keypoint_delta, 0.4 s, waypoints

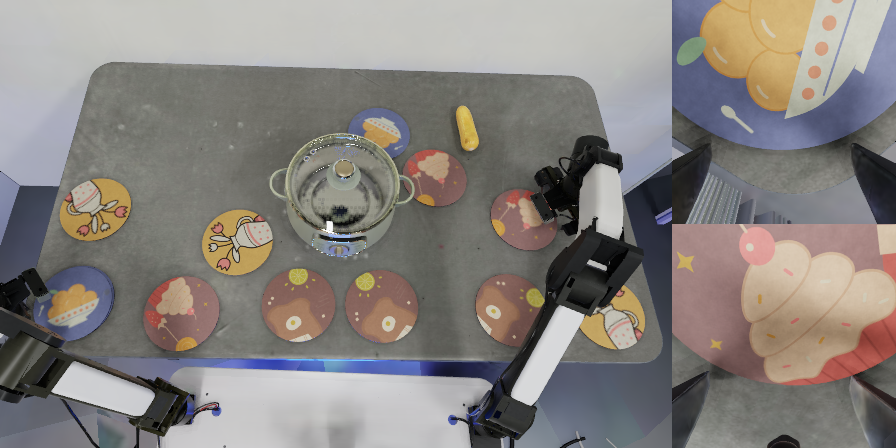R 556 930 436, 18 98 4, -31 1 95, 88. L -589 929 155, -3 100 -3, 64 -1 -76, 88. Camera 944, 3 92 39, 100 -3 0

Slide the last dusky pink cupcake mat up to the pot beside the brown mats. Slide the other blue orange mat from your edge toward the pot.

R456501487488503501483500499 L511499510499501499499500499
